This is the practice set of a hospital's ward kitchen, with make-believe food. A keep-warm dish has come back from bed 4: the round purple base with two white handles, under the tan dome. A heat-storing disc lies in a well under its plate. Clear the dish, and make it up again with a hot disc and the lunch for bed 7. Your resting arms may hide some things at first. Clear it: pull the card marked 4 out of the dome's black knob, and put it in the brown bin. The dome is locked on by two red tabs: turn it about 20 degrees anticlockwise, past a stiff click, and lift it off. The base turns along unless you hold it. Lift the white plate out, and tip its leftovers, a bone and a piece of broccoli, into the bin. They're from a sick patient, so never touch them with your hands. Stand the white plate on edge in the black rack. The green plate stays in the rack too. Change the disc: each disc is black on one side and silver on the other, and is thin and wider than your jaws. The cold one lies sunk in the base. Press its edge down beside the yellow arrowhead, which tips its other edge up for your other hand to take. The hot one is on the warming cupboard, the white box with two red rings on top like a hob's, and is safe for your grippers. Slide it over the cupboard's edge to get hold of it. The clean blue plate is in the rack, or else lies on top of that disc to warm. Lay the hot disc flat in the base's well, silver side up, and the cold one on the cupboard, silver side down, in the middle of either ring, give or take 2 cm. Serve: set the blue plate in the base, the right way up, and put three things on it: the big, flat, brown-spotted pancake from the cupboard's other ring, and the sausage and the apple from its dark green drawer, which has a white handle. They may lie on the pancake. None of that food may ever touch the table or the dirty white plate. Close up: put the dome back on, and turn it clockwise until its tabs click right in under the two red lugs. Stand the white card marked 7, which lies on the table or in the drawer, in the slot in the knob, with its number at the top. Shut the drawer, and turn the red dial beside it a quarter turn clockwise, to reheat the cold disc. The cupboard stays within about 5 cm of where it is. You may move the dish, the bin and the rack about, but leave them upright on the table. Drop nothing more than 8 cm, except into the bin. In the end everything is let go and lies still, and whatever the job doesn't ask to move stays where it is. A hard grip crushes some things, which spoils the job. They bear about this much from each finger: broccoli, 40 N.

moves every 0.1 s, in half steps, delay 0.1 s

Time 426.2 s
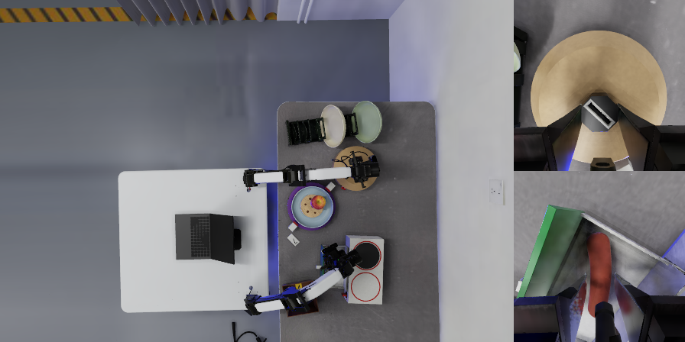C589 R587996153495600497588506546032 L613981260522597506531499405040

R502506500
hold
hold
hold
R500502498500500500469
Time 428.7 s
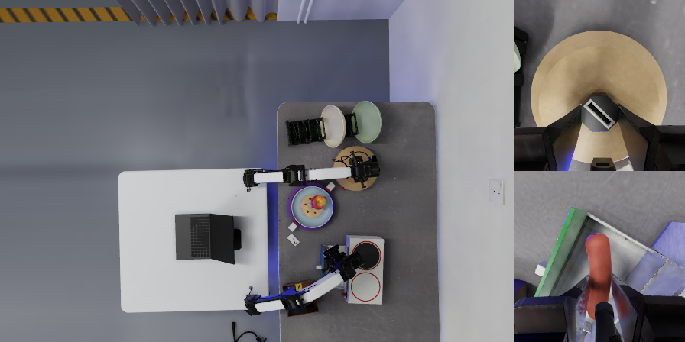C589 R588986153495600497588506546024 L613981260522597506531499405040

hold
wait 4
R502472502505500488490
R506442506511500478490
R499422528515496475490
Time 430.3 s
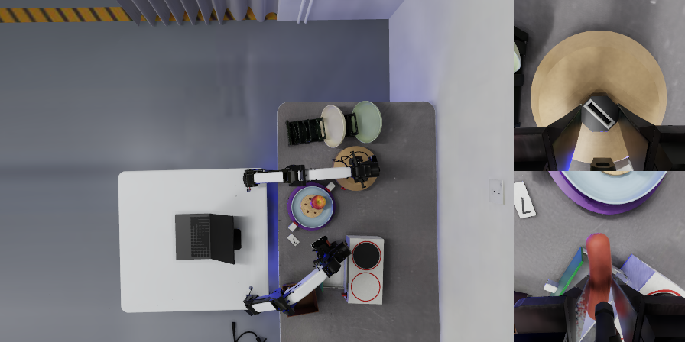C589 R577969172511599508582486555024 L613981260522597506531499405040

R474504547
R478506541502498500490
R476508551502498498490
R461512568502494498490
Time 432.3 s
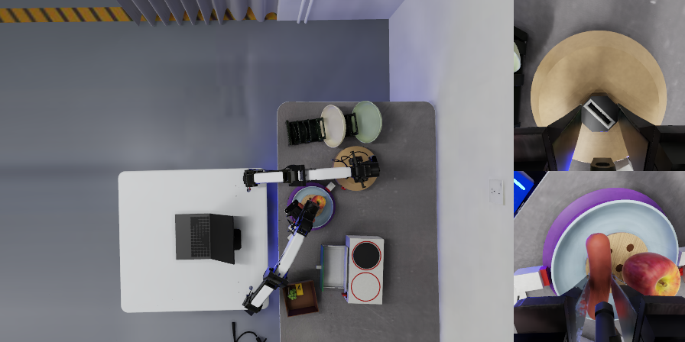C589 R553984209512599511571483568024 L613981260522597506531499405040

R504516504
R504518504
R504518504500500502490
R502518504
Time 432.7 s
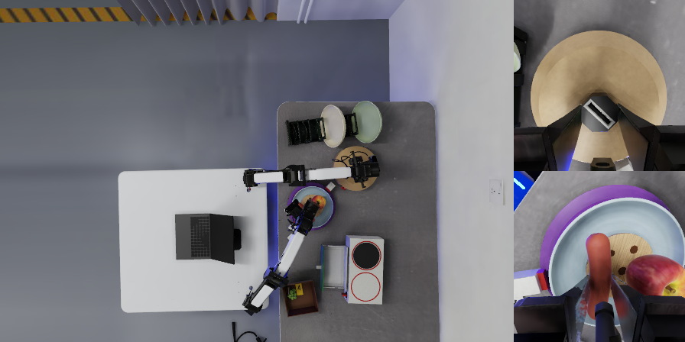C589 R553986209512599511571484568024 L613981260522597506531499405040

R502518506
R502516506500500502490
R502510506
R500506504
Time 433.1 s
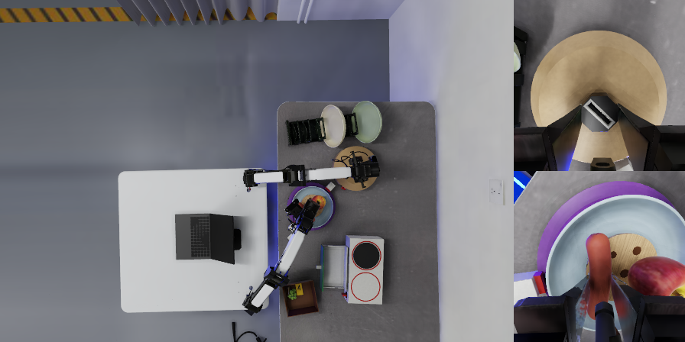C589 R554989209511599510571485568024 L613981260522597506531499405040

R500502504
R500502504
R500502504502500500514
R500502504502500500514
R500502504500500500512
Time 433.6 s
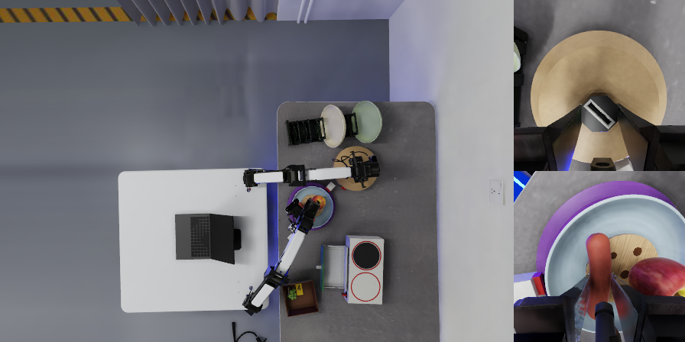C589 R554989209511599510571485568035 L613981260522597506531499405040

hold
hold
hold
hold
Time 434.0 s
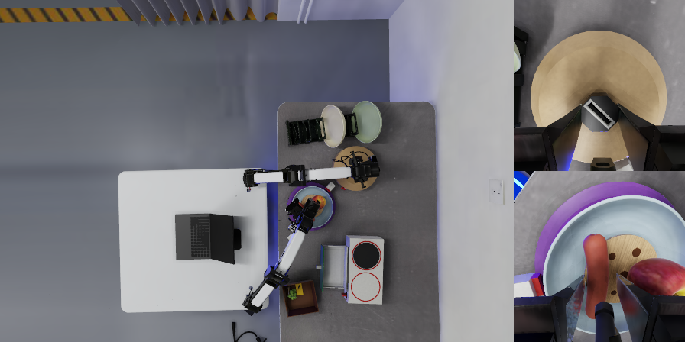C589 R554989209511599510571485569037 L613981260522597506531499405040

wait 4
R498472496 L500482500
R494446492 L498466500498498500490
R492440490 L496458500496496500490
R491450488 L490464498494494504490
R491468488506512502500 L482470497488490505490
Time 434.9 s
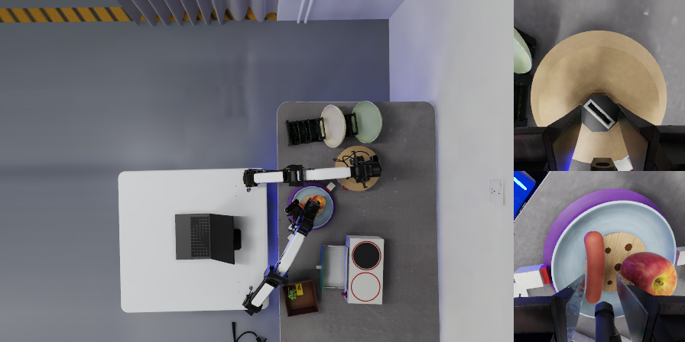C589 R553981209511599511571484569037 L613973260524597506532498405040

R491482488512522505500 L476474495482486503490
R490488490520530505500 L468474491480484503490
R490488490526536503500 L463466484482484501490
R489488487528538503500 L455460476482486499490
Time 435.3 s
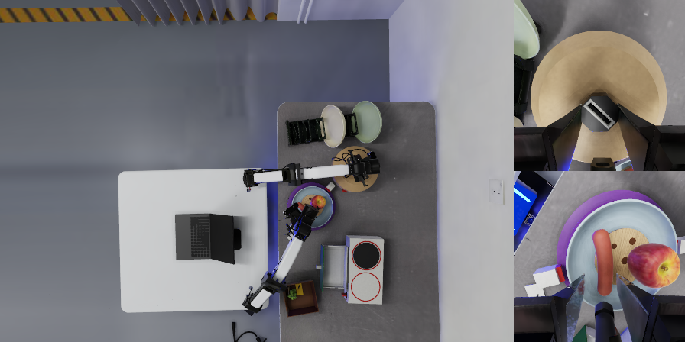C589 R549978205510598516581482556037 L607966259522597499542489410040

R489490487528538503500 L451462470482486499490
R487494485526538503500 L450466464486488499490
R487496483526538503500 L450472462490490500490
R483496483528538505500 L452474458492494500490
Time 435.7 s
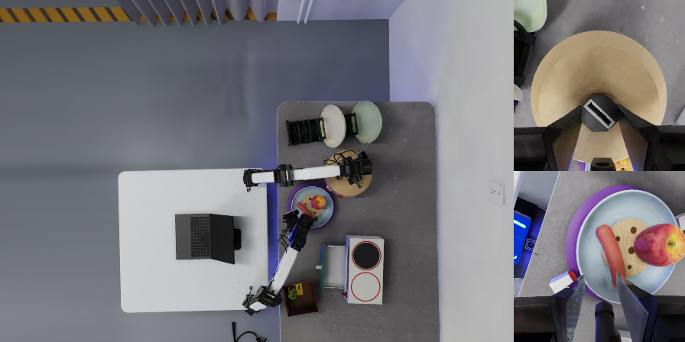C589 R546978200513596526591478535037 L598960255523597494548484414040

R483496483528538503500 L452474458492494500490
R483498481528538503500 L452478456494496500490
R483500481528538503500 L450482452
R485500479528540501519 L450484452500498500490
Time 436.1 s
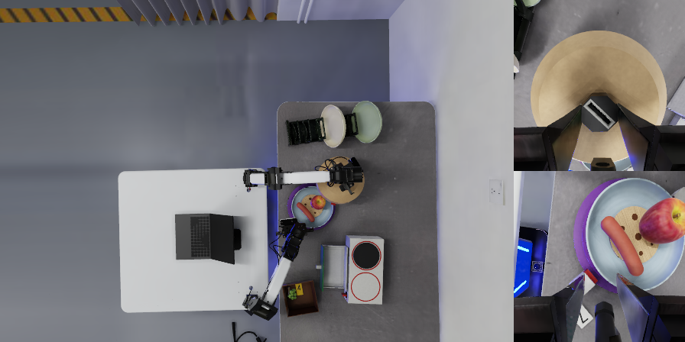C589 R541979195516592536597478511037 L589955247523597492551482416040

R487500479526540501519 L452484454
R489500479526540501510 L452488456504498500490
R491502480528540501500 L452490454
R491504482528540501500 L452494452506500502490
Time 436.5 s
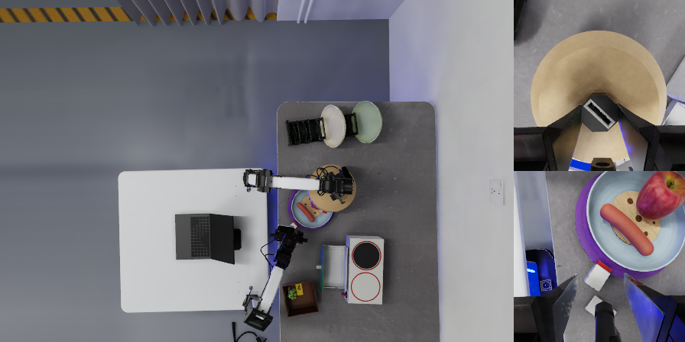C589 R536982189524586544597482483055 L578951237523597494550483415040

R495502484528540501500 L454496450508502502490
R497502486528540501500 L454500450510504502490
R499502488528540501500 L456500450510502502490
R504496494520528499500 L473500473508500500490
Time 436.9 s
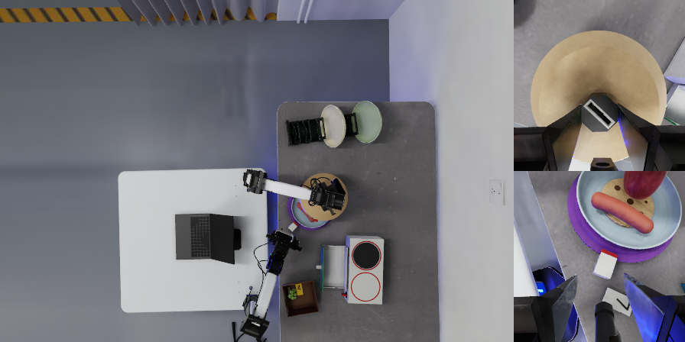C589 R533985185531581549592488462055 L570951228522598498548487413040

R506496496518526499500 L481506475508500500490
R506496496518526499500 L481508473512502501490
R504500494516526499500 L479508467510504502490
R508494498514520497500 L487506483506502502490
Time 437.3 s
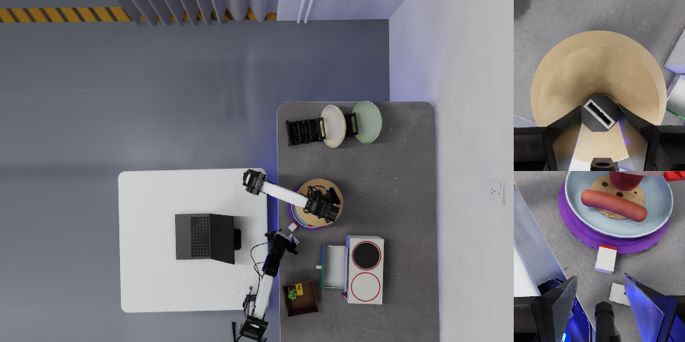C589 R532987183538577551585494447055 L565951219522598502545492411040

R510492500512516497500 L492508490508500500490
R510492500512516497500 L492508490510500500490
R510494498510516496500 L493508486508502500490
R510494498510514496500 L492508490508502502490
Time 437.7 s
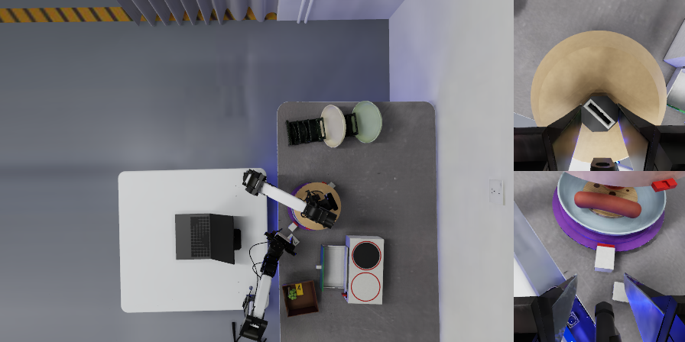C589 R531987183541575552581497441055 L564952217522597504544494410040

R510494498510514496500 L494508492508500502490
R508494498510514496500 L494508492508500502490
R510492498508512496500 L494504492508500500490
R510492498508512496500 L494504496508500500490
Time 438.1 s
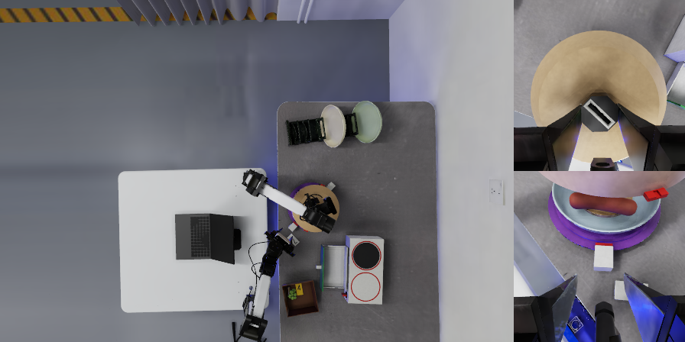C589 R531988183543574552578499437055 L562953214521598507543497410040

R510492498506508496500 L498504500
R508492498504506496500 L500502506
R508492500504506496500 L500502506
R508492500504506496500 L500502506
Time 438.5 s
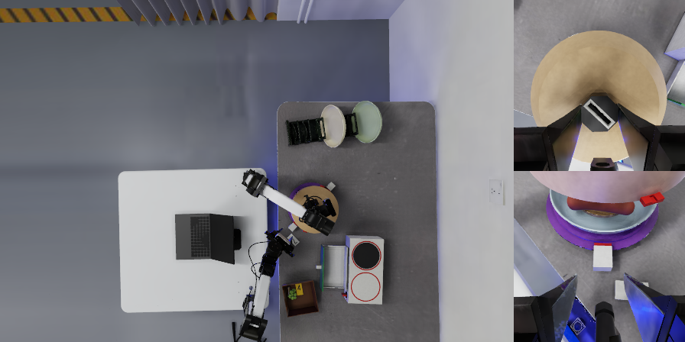C589 R532988183545573552576500435055 L562953213521597508542498409040

R506494500502504496500 L500502506
R504496498 L500502504
hold
hold
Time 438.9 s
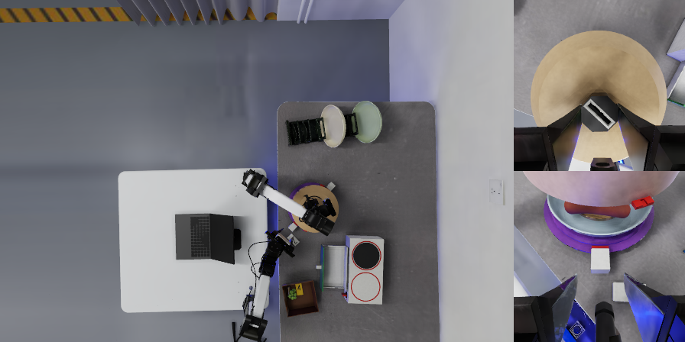C589 R532987183547572552575500433055 L562954214521597509543500410040

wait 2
R511514513 L500506502
R523530525 L500514500
R525532529 L500518500
R521520533 L502518500
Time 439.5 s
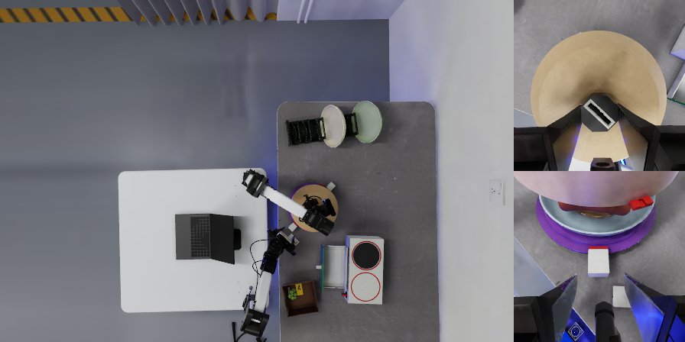C589 R536992185547572550574499432055 L561956214520597510543501410040

R517514529504496500500 L502516500
R513516523 L502516500
R507508516 L504516500
R502500510 L504516500
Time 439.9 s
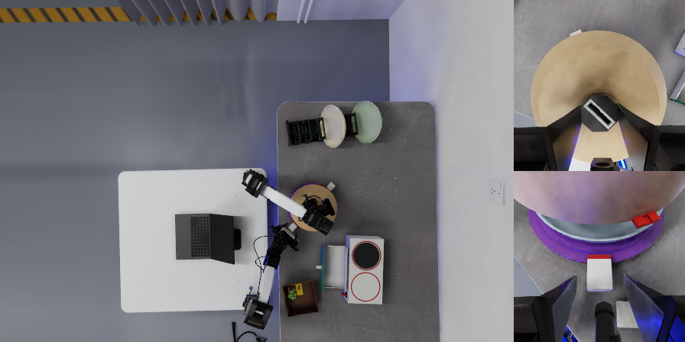C589 R538996189547572551574499433055 L561960214520597510543501410040

R500496508502498500460 L504514498
R500498506502498500460 L502514498
R500498504502498500460 L502510500
R500498504502498500473 L502510500
